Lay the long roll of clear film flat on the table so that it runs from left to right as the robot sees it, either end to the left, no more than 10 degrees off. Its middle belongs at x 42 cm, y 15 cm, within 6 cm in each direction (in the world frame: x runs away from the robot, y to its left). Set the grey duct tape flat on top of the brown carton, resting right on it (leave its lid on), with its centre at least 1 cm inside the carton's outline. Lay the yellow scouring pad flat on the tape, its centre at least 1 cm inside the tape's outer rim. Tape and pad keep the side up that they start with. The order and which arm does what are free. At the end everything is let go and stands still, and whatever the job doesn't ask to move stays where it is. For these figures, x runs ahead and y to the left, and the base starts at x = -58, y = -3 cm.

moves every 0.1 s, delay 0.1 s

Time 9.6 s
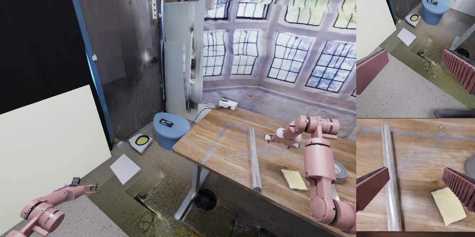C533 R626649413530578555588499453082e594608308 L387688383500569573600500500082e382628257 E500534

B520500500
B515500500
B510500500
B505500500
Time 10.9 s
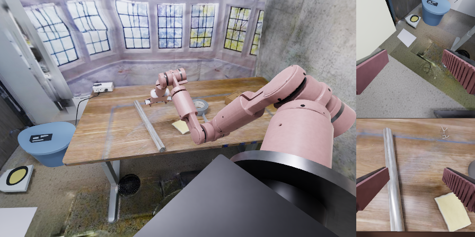C541 R467647452483578561596499528082e517606354 L317686263449569552572500569082e401627169 E456541

hold
hold
R521510512499505499500e507502506
R575529540497516499500e526508520
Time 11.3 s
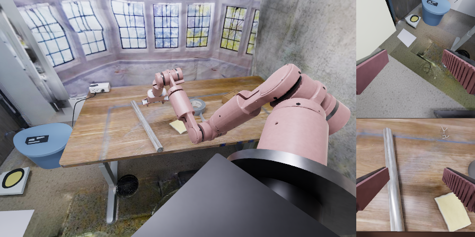C541 R464647452483578560596500528082e517607355 L316686260448569551571500571082e402627168 E455541

R636540565497527499500e549512534
R594524542499519498500e534507523
R601512540501519499500e537503523
R629506548503525501500e548501528
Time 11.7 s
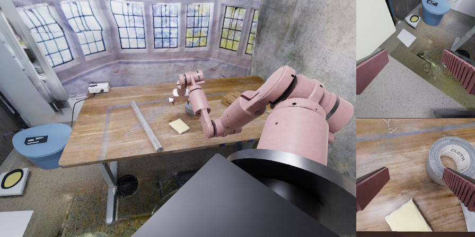C541 R504659472501580560600499499082e530610364 L316686259448568551570500571082e402627168 E455541

R607499536503520500500e539499522
R542498514501507499500e516498509
R508499503
hold
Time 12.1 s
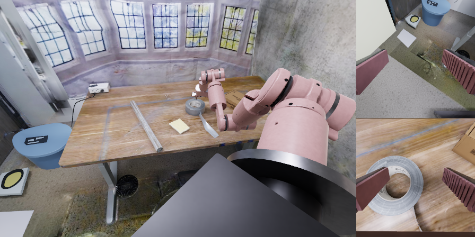C541 R538660483514578561597499478082e542610372 L316686260448568551570500571082e402627168 E455541

hold
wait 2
R500506500500500500487
R500511500500500500487
R500512500500500500478
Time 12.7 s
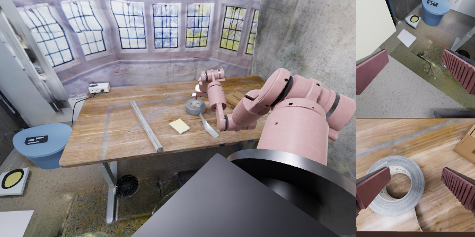C541 R538661484514578561598499478075e542610371 L316686260448568551570500571082e402627168 E455541

R500512500500500501486
R500512500500500501489
R500512500
R500512500
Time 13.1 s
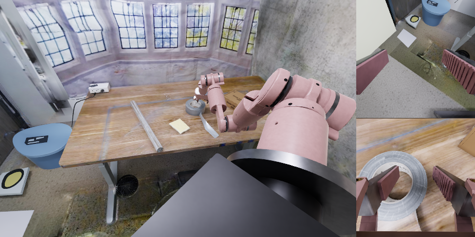C541 R537665484513578561598500478055e543611371 L316686260448568551570500571082e402627168 E455541

R500512500
R500512499
R500512499
R500512500
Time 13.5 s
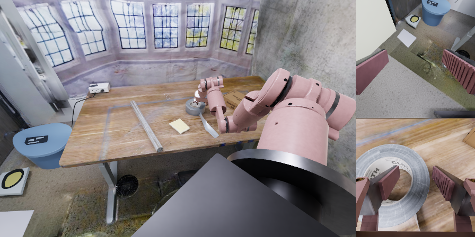C541 R537670484513578561598501478055e543611370 L316686260448568551570500571082e402627168 E455541

R500512500
R500507499500500500460
R500502500500500500460
R500500500500501500469
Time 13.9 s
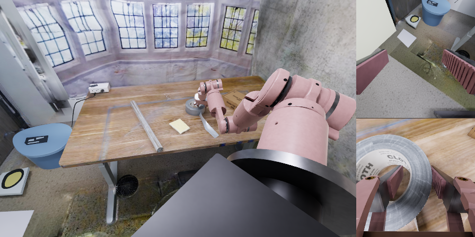C541 R537674484513578561598501478039e543611370 L316686260448568551570500571082e402627168 E455541

R500499500500500500479
R500500500500500500479
R500501500500500500479
R502486501
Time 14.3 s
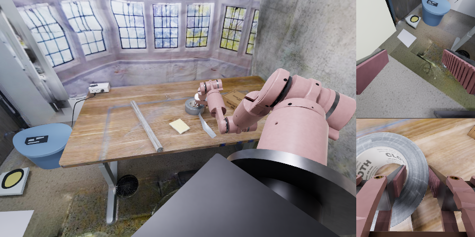C541 R537674483514578561597500478034e543611370 L316686260448568551570500571082e402627168 E455541

R505472501
R517464503501504500490
R528461505501508500490
R534461505501508500490e516491515
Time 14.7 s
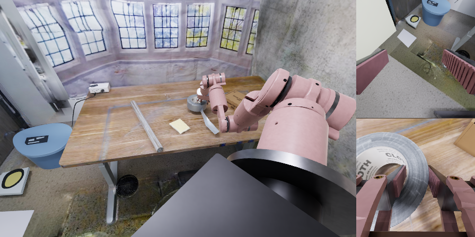C541 R542664483516579559597499474034e545610371 L316686260448568551570500571082e402627168 E455541

R534460506501508500490e520490517
R534462506501507499490
R532464506500507500490
R524473504500505500490
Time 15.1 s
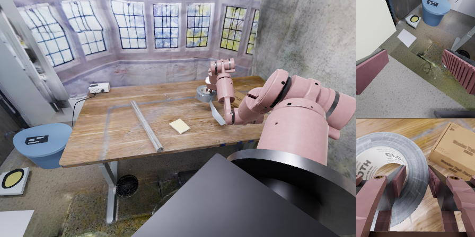C541 R557648485523579557593499463034e550606378 L316686260448568551570500571082e402627168 E455541

R516480504501504500490e515491510
R508491502e513496505
R504496502
hold
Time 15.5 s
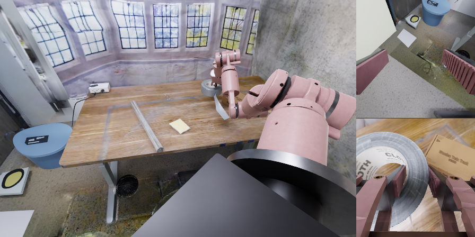C541 R562641486526578557591500459034e554603382 L316686260448568551570500571082e402627168 E455541

hold
hold
hold
R506504501e506500501
R522513506499500499490e520498503
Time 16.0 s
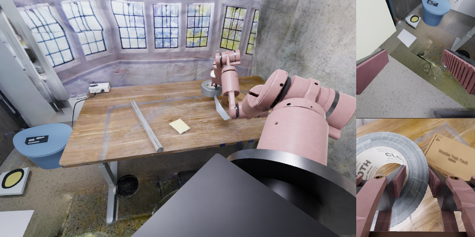C541 R562642486525578557591500459034e556603382 L316686260448568551570500571082e402627168 E455541

R545521510498502499490e536493505
R563523511497504499490e547488507
R574518511499506499490e551482507
R577509510500508499490e548478506
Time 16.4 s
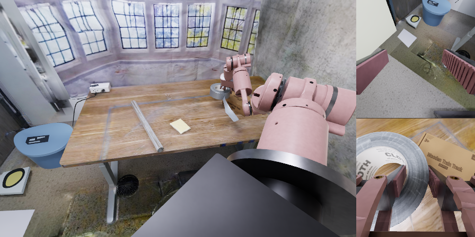C541 R582650491528580554590499456034e570599384 L316686260448568551570500571082e402627168 E455541

R572500509501508499490e539475506
R557493508503507500490e529478504
R536495504502505500490e517486502
R515497502e506494502
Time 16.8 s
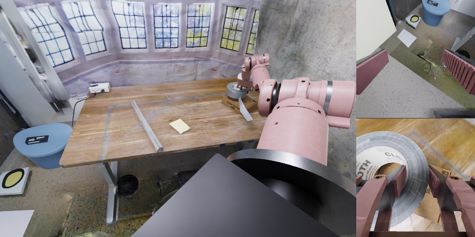C541 R609651494533579552585500447034e585591386 L316686260448568551570500571082e402627168 E455541

R503499500
hold
hold
hold
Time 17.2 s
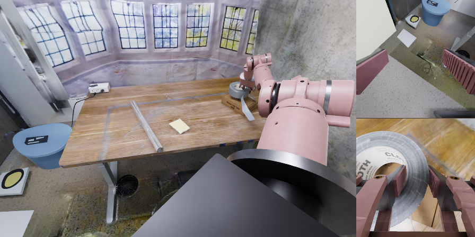C541 R611650494534578552584500446034e586590386 L316686260448568551570500571082e402627168 E455541

hold
R500505501
R500509501
R499510501
R499511500
R499511500e501498501
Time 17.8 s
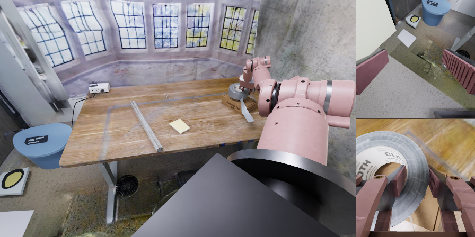C541 R611654494534578552584500446034e585590386 L316686260448568551570500571082e402627168 E455541

R499510500e501497501
R501507500
R500507500
R500504500499499499521
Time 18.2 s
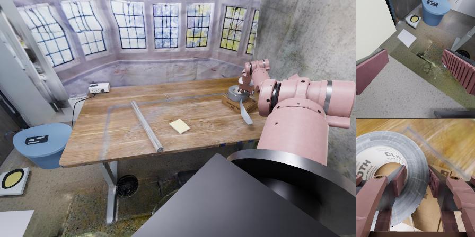C541 R611658494534578552584500446034e585590386 L316686260448568551570500571082e402627168 E455541

R500501500499499499521
R499500500500500500518
hold
hold
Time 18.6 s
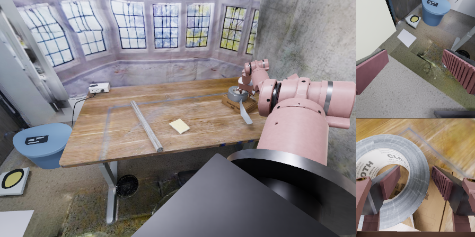C541 R610658495534578552584500446053e585590386 L316686260448568551570500571082e402627168 E455541

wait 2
R500487500
R500473500
R492463497501498500506
R482460493501497500506
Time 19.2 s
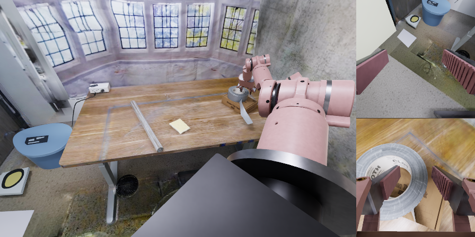C541 R609650495533578552585500447054e587588386 L316686260448568551570500571082e402627168 E455541

R473465488501496499514
R466469485501495500512e516495495
R466473484501494500517e514494496
R468474486501494499511
